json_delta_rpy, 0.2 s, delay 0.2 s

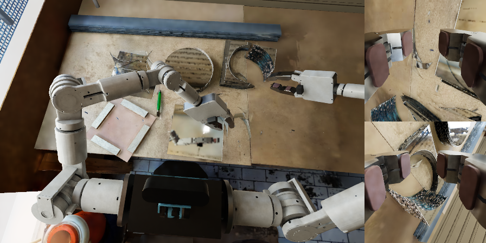R 623 -458 198, 44 63 -64, 40 50 77, 51. L 361 -219 168, -8 -60 -80, -9 80 -59, 51. Camera 68 -9 1088, 31 2 -95, 8 -100 1

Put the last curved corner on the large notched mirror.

{"left": {"position": {"x": 0.4, "y": 15.1, "z": -7.4}, "rotation": {"roll": 5.1, "pitch": -2.4, "yaw": -0.8}}}
